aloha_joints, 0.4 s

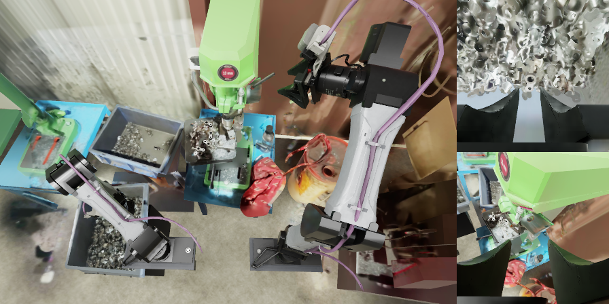R joints -16 87 117 -74 -65 -60, 330 -147 422, 54 79 -30, 84 -46 30, 52. L joints 51 143 43 20 -12 -46, 161 413 -219, -5 26 -96, 99 13 -2, 30. Camera -82 -18 831, 48 1 -88, 2 -100 0
[0.888, 2.495, 0.754, 0.345, -0.206, -0.800, 0.34, -0.273, 1.526, 2.035, -1.287, -1.139, -1.041, 0.60]

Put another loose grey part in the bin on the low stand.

[0.821, 2.048, 0.675, -0.035, -0.200, -0.860, 0.35, -0.273, 1.526, 2.035, -1.287, -1.139, -1.041, 0.60]
